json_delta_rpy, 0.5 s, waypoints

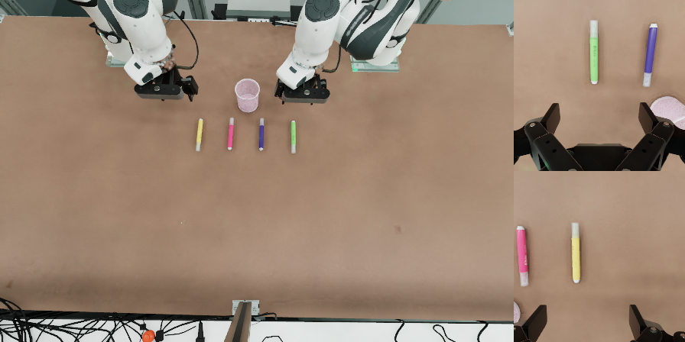R 343 -236 181, 0 0 -100, -2 -100 0, 89. L 349 153 182, 0 0 -100, -2 -100 0, 89. Camera 840 26 932, -32 0 -95, -1 100 0

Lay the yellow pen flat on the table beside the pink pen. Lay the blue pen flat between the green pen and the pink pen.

{"right": {"position": {"x": -0.6, "y": -0.4, "z": 0.6}, "rotation": {"roll": 0.0, "pitch": -0.1, "yaw": 0.0}}, "left": {"position": {"x": -1.5, "y": 1.5, "z": 1.3}}}
